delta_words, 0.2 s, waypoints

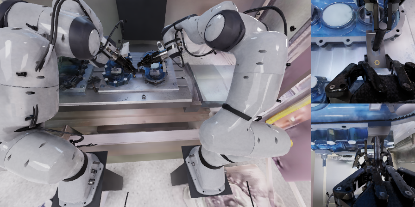R -92 560 751, -90 43 -7, 7 0 -100, 14. L -136 624 749, 64 77 5, 7 0 -100, 41. Camera 683, 4 81 58, 100 -5 0

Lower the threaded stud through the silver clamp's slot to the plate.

R left 2 down 20 away 2 tipaway 0 close 14 L down 2 cw 1 close 40
